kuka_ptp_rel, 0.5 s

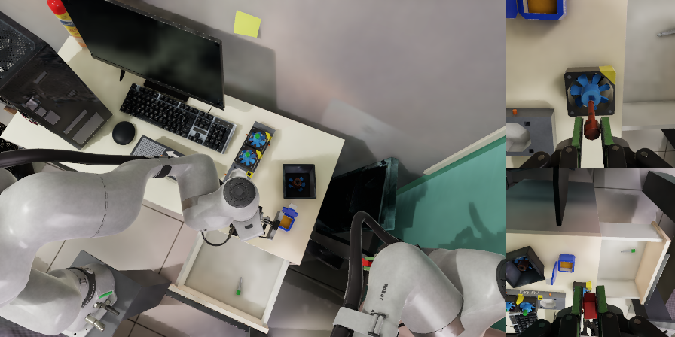R joints -13 -16 -4 -129 13 107 61, 433 -376 326, -4 25 -97, -98 -17 0, 12. L joints 7 16 -45 -130 16 140 37, 410 -30 123, -1 0 -100, -100 -8 1, 16. Camera 294 -122 1147, 26 13 -96, 47 -88 1

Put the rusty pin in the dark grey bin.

R: GRIP(0.0)
L: PTP_REL {A1 0.09, A2 -0.38, A3 -0.21, A4 0.12, A5 -0.46, A6 -0.37, A7 0.25}
L: GRIP(0.1)
